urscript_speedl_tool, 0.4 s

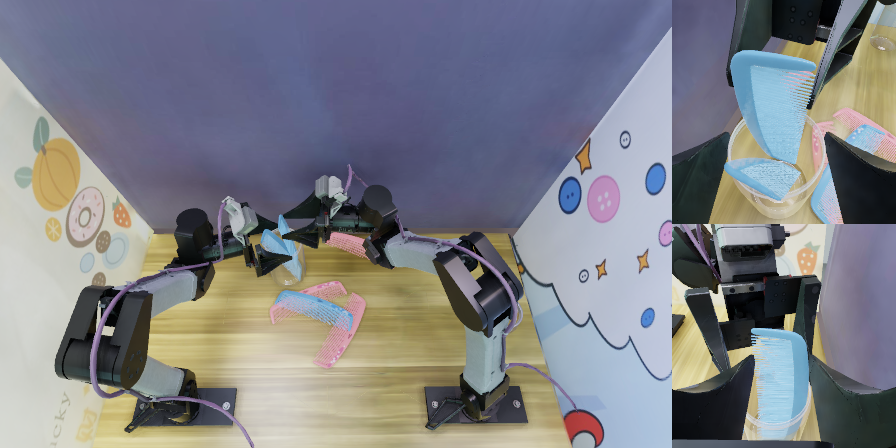R -95 731 472, -100 -9 -2, -2 -4 100, 48. L -114 788 465, 94 9 34, 34 -1 -94, 85. Camera 951, 1 84 55, 100 -1 0

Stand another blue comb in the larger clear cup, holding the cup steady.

speedl(in_tool([-0.006, -0.001, -0.001, -0.01, -0.01, 0.01]), a=5) # right
rq_move(151) # right
speedl(in_tool([0.000, 0.000, 0.000, 0.00, 0.00, 0.00]), a=5) # left
rq_move(41) # left
